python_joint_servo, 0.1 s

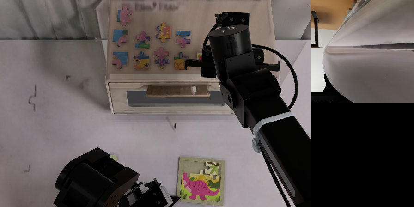R joints 14 104 82 -24 14 15, 491 -159 249, 70 -8 -71, 11 99 -1, 37. L joints -39 149 31 94 25 14, 262 -49 12, 40 -84 -37, 90 43 1, 0. Camera 7 3 1112, 41 -1 -91, -3 -100 0
right.servo_j([0.249, 1.812, 1.424, -0.416, 0.253, 0.265])
right.gripper.move(0.037)
left.servo_j([-0.679, 2.608, 0.543, 1.648, 0.442, 0.247])
left.gripper.move(0.000)

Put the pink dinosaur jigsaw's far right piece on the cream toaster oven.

right.servo_j([0.270, 1.722, 1.333, -0.445, 0.256, 0.292])
right.gripper.move(0.020)
left.servo_j([-0.678, 2.612, 0.542, 1.630, 0.433, 0.246])
